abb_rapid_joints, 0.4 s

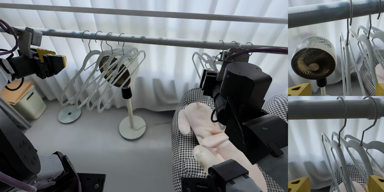R joints 22 30 30 -12 32 4, 261 -222 264, 97 -19 -17, -19 -98 4, 50. L joints 38 68 52 -20 64 29, 322 293 271, 84 -49 -25, -49 -87 5, 54. Camera -113 -17 568, 67 4 -74, 4 -100 -1
T_ROB_R: MoveAbsJ [21.6,30.1,29.6,-11.5,32.1,4.2], vmax, fine, tool0;
T_ROB_R: g_MoveTo 50.4;
T_ROB_L: MoveAbsJ [38.3,68.0,52.5,-19.6,64.3,29.4], vmax, fine, tool0;
T_ROB_L: g_MoveTo 54.0;

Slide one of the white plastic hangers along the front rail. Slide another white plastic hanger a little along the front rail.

T_ROB_R: MoveAbsJ [26.3,28.5,23.1,6.4,41.9,-0.9], vmax, fine, tool0;
T_ROB_R: g_MoveTo 48.1;
T_ROB_L: MoveAbsJ [39.6,75.4,41.2,32.8,79.5,0.3], vmax, fine, tool0;
T_ROB_L: g_MoveTo 48.5;
